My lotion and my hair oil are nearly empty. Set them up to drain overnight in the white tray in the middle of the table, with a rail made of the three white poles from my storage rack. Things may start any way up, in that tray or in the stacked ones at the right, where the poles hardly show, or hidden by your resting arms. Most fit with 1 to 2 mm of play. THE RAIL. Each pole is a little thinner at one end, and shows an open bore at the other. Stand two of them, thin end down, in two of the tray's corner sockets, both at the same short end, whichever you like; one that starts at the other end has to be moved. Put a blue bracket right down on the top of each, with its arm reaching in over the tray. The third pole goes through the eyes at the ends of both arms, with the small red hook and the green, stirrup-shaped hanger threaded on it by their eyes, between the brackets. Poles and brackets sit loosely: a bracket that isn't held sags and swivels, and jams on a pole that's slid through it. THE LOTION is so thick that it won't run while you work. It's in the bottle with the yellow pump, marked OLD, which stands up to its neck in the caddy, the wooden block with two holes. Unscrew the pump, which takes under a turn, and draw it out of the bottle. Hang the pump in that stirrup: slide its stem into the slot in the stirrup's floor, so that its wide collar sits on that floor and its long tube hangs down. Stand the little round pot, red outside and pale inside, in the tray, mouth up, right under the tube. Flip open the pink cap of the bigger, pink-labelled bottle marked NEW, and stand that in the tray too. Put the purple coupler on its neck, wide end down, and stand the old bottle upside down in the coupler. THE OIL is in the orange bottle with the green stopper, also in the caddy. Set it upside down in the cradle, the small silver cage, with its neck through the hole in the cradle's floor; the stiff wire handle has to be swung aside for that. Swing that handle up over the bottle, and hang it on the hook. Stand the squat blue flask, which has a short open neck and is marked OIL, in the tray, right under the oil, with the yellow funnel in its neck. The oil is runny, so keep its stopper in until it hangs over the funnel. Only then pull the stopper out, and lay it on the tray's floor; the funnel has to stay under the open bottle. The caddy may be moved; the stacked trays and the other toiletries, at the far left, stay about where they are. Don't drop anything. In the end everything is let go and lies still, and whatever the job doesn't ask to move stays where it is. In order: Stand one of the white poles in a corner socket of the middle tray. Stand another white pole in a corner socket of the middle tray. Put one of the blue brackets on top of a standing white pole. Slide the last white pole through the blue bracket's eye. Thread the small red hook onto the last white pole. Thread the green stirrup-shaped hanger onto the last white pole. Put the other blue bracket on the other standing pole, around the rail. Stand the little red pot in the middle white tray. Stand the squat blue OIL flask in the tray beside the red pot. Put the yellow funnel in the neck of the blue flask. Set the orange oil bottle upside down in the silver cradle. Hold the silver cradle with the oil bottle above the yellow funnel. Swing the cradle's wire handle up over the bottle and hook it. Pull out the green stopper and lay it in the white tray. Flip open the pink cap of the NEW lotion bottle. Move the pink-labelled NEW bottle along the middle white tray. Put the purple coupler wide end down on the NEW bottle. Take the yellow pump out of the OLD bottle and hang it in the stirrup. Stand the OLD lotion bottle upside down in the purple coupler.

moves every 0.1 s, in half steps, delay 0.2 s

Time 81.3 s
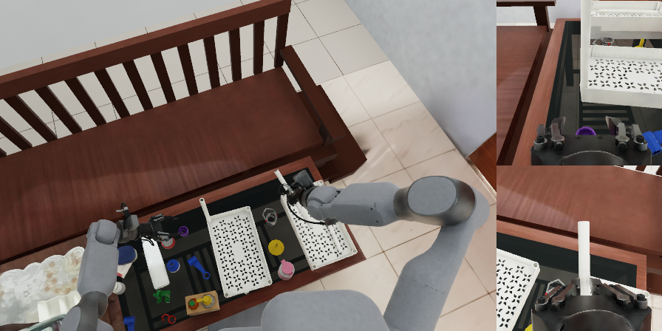C564 R532802371476585546580490559014e599667309 L433844352570565529538500407061e397754251

R452490495526498521490
R451494496525498523490
R453504497525498523490
R455512497525500523490
R455520497525500523490
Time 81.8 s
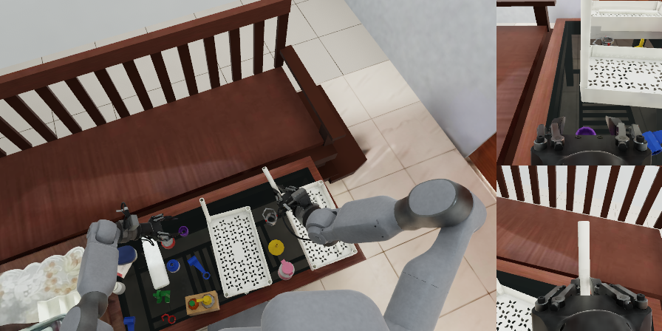C564 R518796373460563566580489559014e603678311 L433844352570565529538500407061e397754251

R458524502525502523490e496616517
R460534503525504523490e502636509
R464538506525506525490
R462540505523504522490
R468536505521504517490e490620483
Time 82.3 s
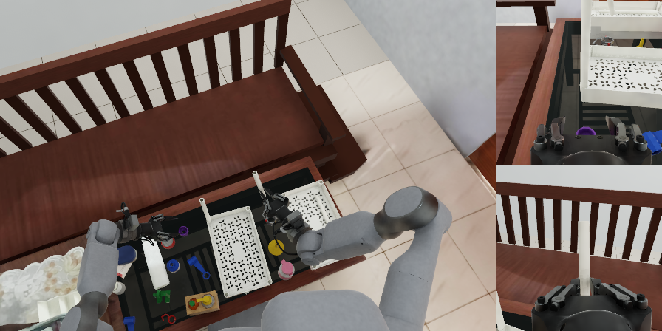C564 R506800373450535579583492556014e599703316 L433844352570565529538500407061e397754251

R480532507516504512490e509610471
R500522510508506508490
R496512509509504506490
R486510505508502508490e506558475
R487514501508502508490e516566467
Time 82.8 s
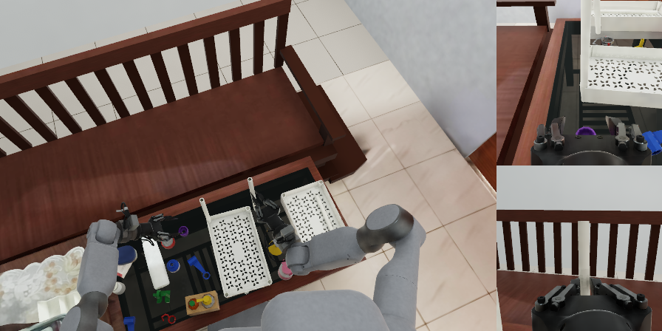C564 R499807374449515585585496552014e596729313 L433844352570565529538500407061e397754251

R501516506507504506490
R497514505507502504490
R491508504507502506490e505548470
R491510502507502506490e513556462
R501512504
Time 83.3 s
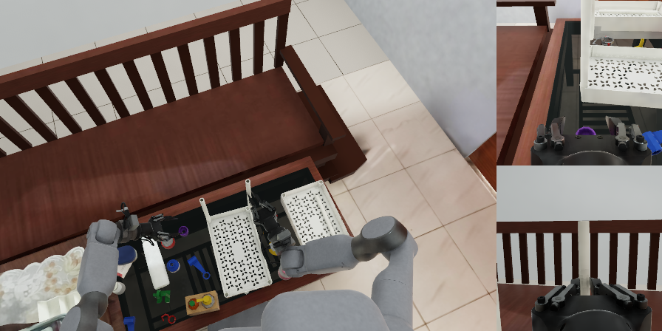C564 R494809374448506585585498552014e595740308 L433844352570565529538500407061e397754251

R503508505
Re506508491
Re506508491
R504502501
hold
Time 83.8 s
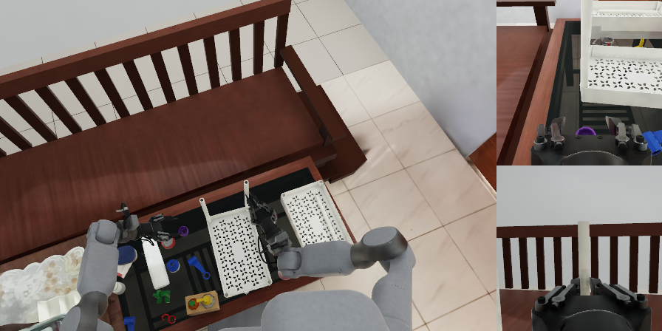C564 R494811374449504586586498551014e596747304 L433844352570565529538500407061e397754251

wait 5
R502512499
R502526499498500501490
R499530498e508538467
R497524497e512544460
R508516502
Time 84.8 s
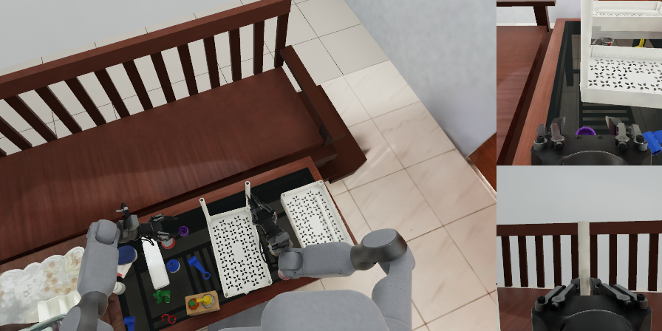C564 R494814374448504585585498552014e597749301 L433844352570565529538500407061e397754251

R503512503
R500512502e507528471
R498514500e509536463
R506518499
R504516501
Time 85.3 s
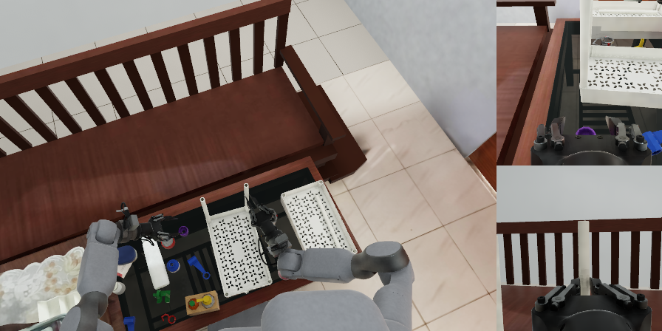C564 R494818374449504586586499551013e599757294 L433844352570565529538500407061e397754251

R500514500e500526473
R498508500e502522474
R504506501
hold
hold
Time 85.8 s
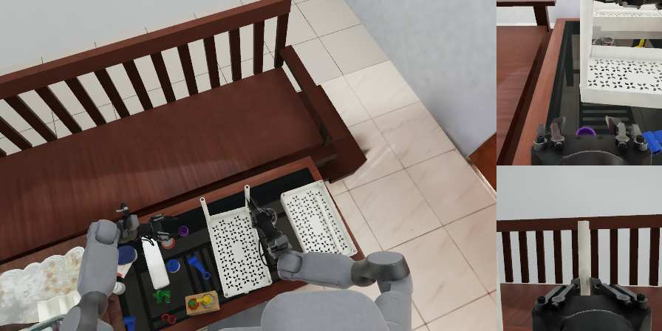C564 R495821374449504586586499551013e599761290 L433844352570565529538500407061e397754251

hold
hold
hold
R500500500500500500518 L500470498502500500479
R500500500500500500518 L499440498501500502479
R500500500500500500514 L499432498501500502486
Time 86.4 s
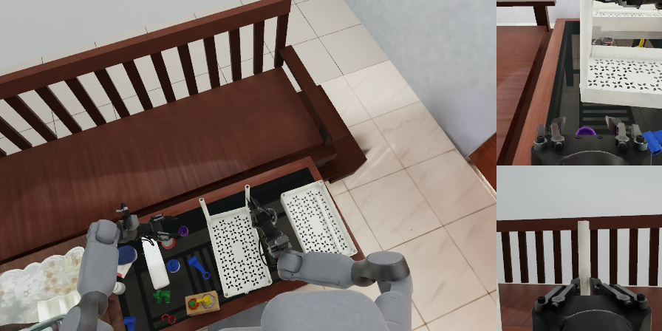C564 R495821374449504586586499551015e600762288 L433842351570565529538500408055e395752250

R508500483e519518465 L498446483502504511500
R518500469e530522452 L494460466501508521500
R532504452 L488470456502510527500
R532498446 L487480450501512531500
R517498465 L487490443500514533500
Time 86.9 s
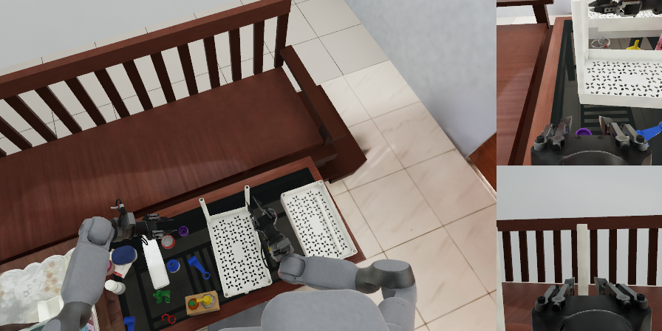C564 R498821370449504586586498551029e603764284 L430830347563572528536505407041e388743242

R502500484e510516467 L487492441500514533500
R497496497e504518468 L488496439500516533500
R504502499 L488496439500518533500
L487496441501520531500
L487496441499522529500
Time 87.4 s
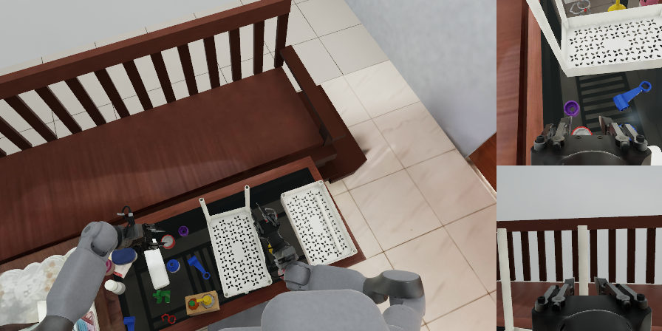C564 R500821365449504586586499551029e608766277 L423829334540588524522516404041e380728233

Re501512478 L485496441500524527500
Re502514474 L485496443500526527500
R502504499 L483496442498528524500
L487496443499528522500
L485496445499530520500
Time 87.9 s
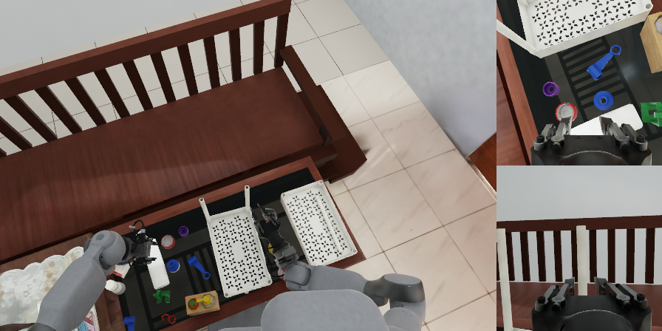C564 R501821365449504586586499551029e608767274 L416828319518597518494519402041e377712229

Re500512475 L487496443498532518500
Re500514473 L485496443496532517500
R502502499 L485498443496532516500
L486498445495534511500
L483498444493536511500
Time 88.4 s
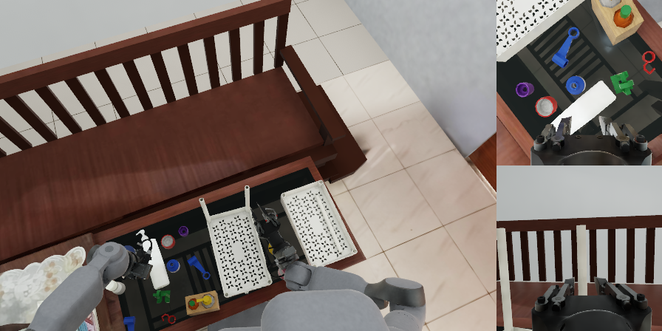C564 R501821365449504586586499551029e608768272 L410826306505599514464515408041e376699228

L482496448494534509500
Re498514475 L484496447494534507500
Re498514473 L484498447492536506500
L484498447491536504500
L484496449489534502500
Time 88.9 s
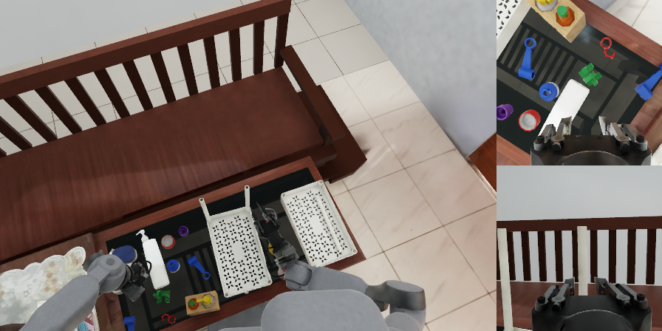C564 R501821365449504586586499551029e608769270 L404825294501600509438507422041e377688227

L480496448489534502500
L483498453488534497500
Re497512479 L483498451486534497500
Re497512479 L478498456488532497500
L478498454487532495500
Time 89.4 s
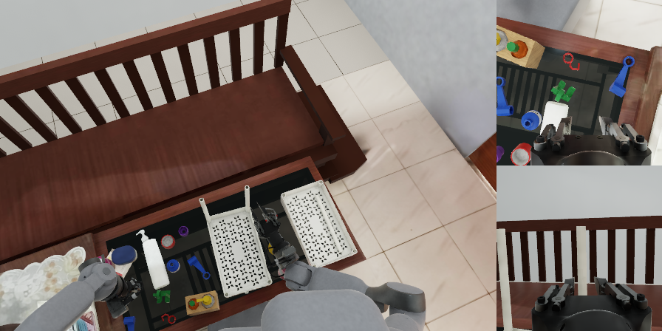C564 R500820365449504586586499551029e608770268 L399824281503600498414501449041e379678228

L478502456486532497500
L477506459488530497500
L484518463489526495500e499500522
Re496510481 L484528465489522495500e498508526
Re496510481 L489536479492514498500
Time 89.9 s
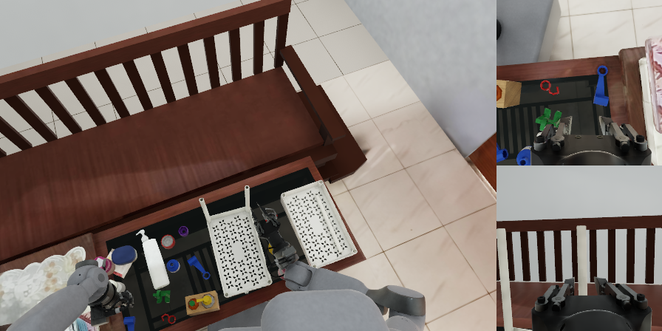C564 R501820365449504586586499551029e608771266 L395825271505599487403502476041e380677229

L496538491
L503532497
L500526498e496518509
L500520500e497512512
L499518498
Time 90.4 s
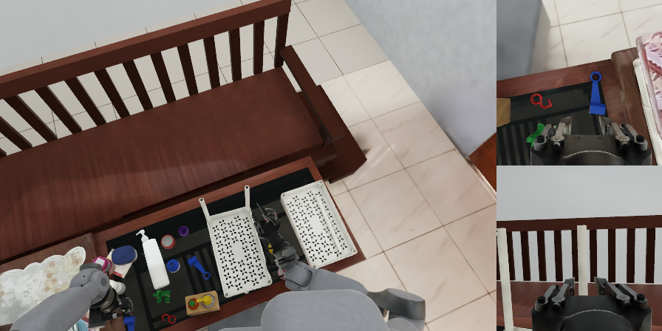C564 R501821365449504586586499551029e607772264 L393833268505598483402502482041e378683231

Re496510483 L500518500
Re495510480 L500516500
L500516498e498510508
L499512498e500506510
L499506498
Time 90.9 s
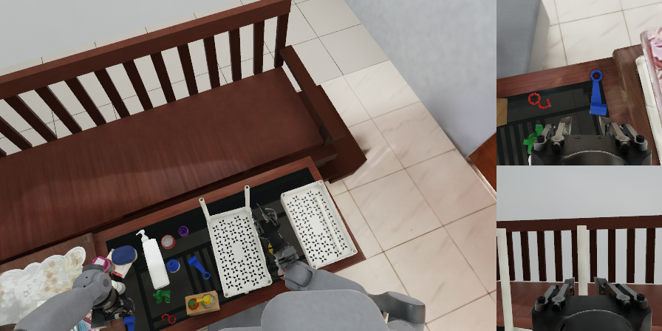C564 R501821365449504586586499551029e607773262 L393837268505598483402502482041e377686232

hold
hold
hold
hold
hold
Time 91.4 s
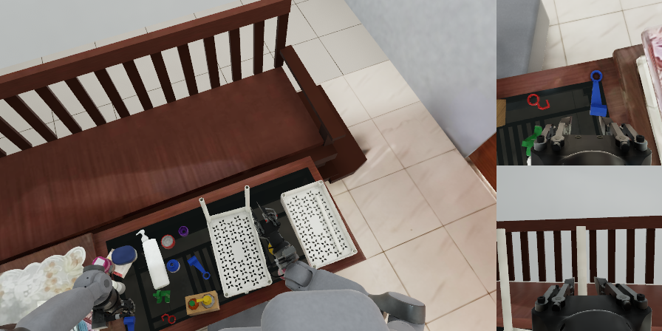C564 R501821365449504586586499551029e607773262 L393837267505598483402502482041e377688232

hold
L494528492
L485556484
L486568474
L485566478500500500500
L484566480
L486560480
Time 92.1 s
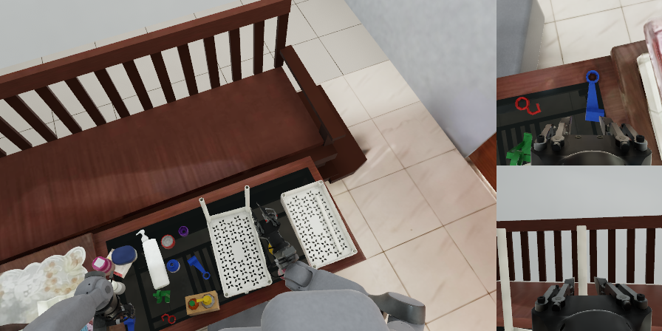C564 R501821365449504586586499551029e607773262 L390848265504599483402501483041e376697229

L491540486
L496530493
L497530495
L501530494
L501524494
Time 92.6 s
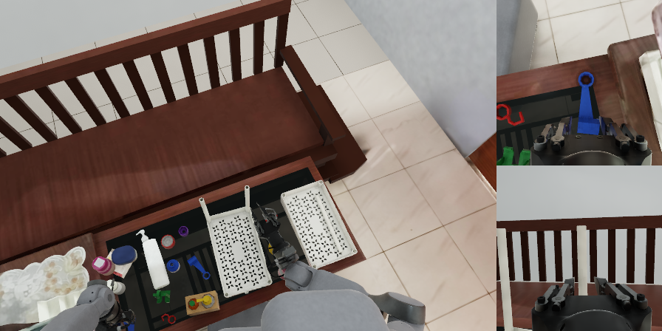C564 R501821365449504586586499551029e607773262 L387860261504599484402501483041e377710223

L501518496
L500510498e499502512
L500510498e498498516
L496510499
L499512498
